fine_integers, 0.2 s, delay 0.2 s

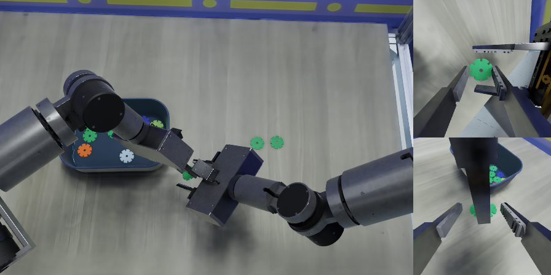R 368 27 117, 36 60 -71, 87 -50 1, 54. L 373 35 125, -19 -55 -81, -40 -71 58, 31. Camera 79 -16 1042, 37 1 -93, 3 -100 0
36757,2719,11704,-22551,-13052,-9333,5362,37342,3544,12469,24487,-5971,-822,3122

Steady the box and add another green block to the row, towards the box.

37015,2749,11949,-22567,-13039,-9345,2532,37410,3744,12360,24508,-5984,-813,2584
